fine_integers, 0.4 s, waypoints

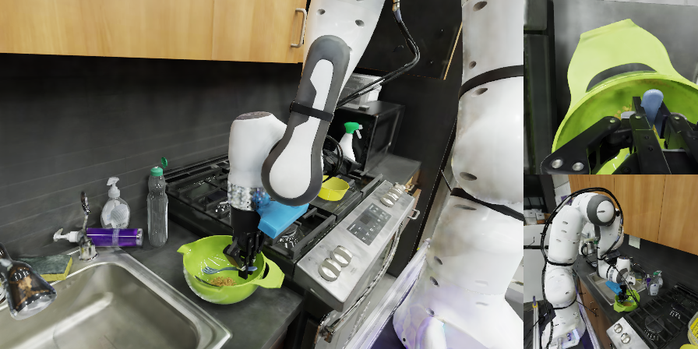R 363 82 56, -7 0 -100, -9 100 0, 15. Camera 17 528 522, 55 -74 -38, -77 -63 11
36262,8212,5556,1445,-30716,28,1531

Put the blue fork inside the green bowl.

36074,8306,5632,1408,-30773,-14,44
